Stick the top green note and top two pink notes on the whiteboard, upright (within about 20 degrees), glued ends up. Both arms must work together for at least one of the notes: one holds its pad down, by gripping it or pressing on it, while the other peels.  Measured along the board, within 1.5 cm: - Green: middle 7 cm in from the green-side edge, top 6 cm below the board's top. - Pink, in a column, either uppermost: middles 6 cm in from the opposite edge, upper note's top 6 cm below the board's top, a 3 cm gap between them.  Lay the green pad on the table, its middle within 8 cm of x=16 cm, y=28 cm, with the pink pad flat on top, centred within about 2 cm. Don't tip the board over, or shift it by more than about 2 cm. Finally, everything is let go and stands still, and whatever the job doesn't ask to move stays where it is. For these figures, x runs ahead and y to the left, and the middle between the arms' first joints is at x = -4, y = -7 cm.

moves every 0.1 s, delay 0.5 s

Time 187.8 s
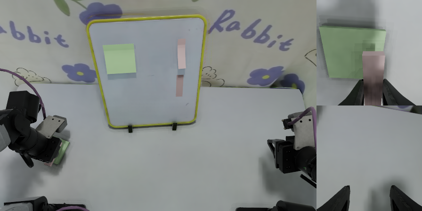C567 R577647286491581558599499516043 L418673282500600495596498472019

L498505507503503501500
L498507506503502501500
L498504506503502501500
L498504506503502501500
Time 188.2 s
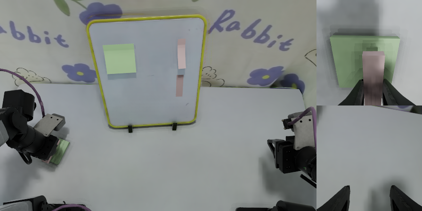C567 R577647286491581558599499516043 L415676285500600497595499468019

L498503507503502501500
L499502506503502501500
L499501505503501501500
L499499505503501501500
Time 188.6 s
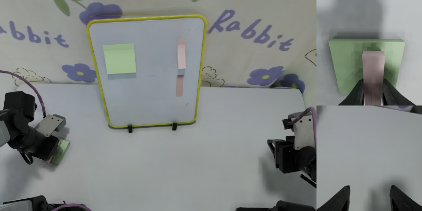C567 R577647286491581558599499516043 L415678285500600497594499467019

L499498505503501501500
L499498505503501501500
L499498505503502501500
L499498505503501501500
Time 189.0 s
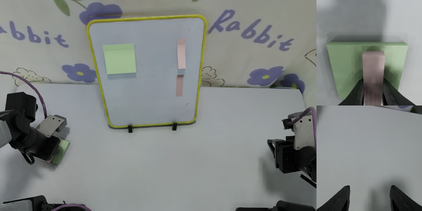C567 R577647286491581558599499516043 L415680286500600497594499467019

L499498505
L499498504
L499498502
hold
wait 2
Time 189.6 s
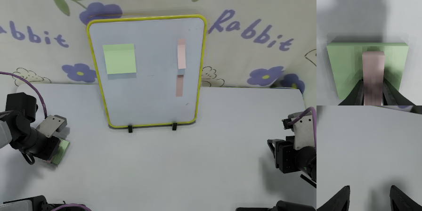C567 R577647286491581558599499516043 L414680286500600498594500466019

hold
L501500499499500500530
L501500499499500500530
L500500499499500500518
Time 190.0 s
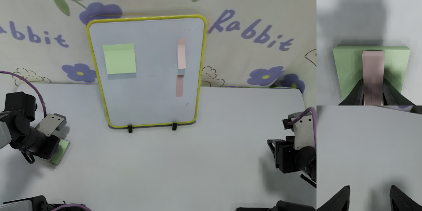C567 R577647286491581558599499516043 L414680287499600501594501466019

hold
hold
hold
L500487500
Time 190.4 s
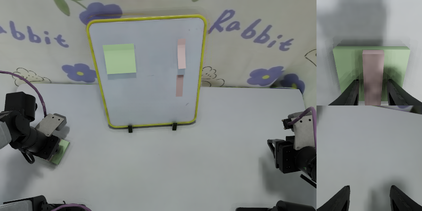C567 R577647286491581558599499516043 L414680287499600501594501466048

L500474501
L500461503
L500453503
L500460498
L501468493
L501482492497500499500
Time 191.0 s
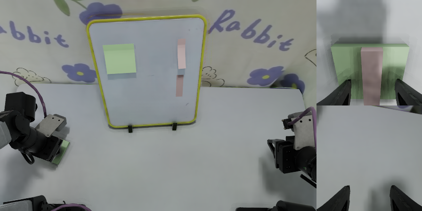C567 R577647286491581558599499516043 L414678286499600499594500466049

L501490494
L501495497
L500496501
L500496503
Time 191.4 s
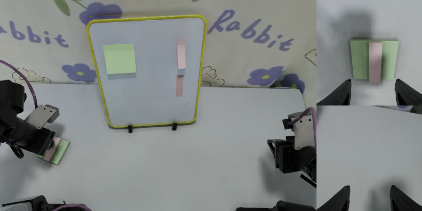C567 R577647286491581558599499516043 L414665289499600502594502466049

L500496504
L500496504
L500498502
hold
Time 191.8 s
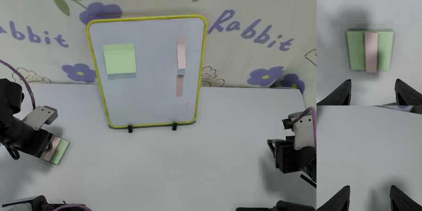C567 R577647286491581558599499516043 L414663286499600499594500466049

hold
hold
hold
hold
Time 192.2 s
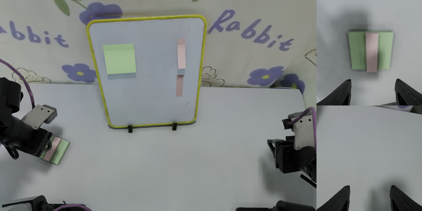C567 R577647286491581558599499516043 L414662287499600500594501465049

hold
hold
hold
hold
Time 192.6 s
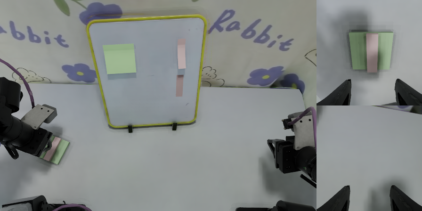C567 R577647286491581558599499516043 L414662287499600500594501465049

hold
hold
hold
hold
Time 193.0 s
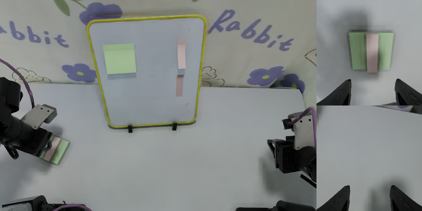C567 R577647286491581558599499516043 L414662287499600500594501465049

hold
hold
hold
hold
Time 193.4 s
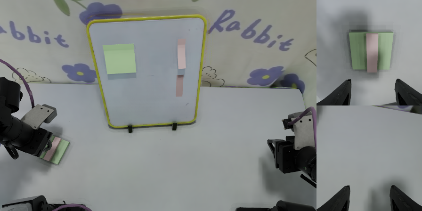C567 R577647286491581558599499516043 L414662287499600501594501465049

done
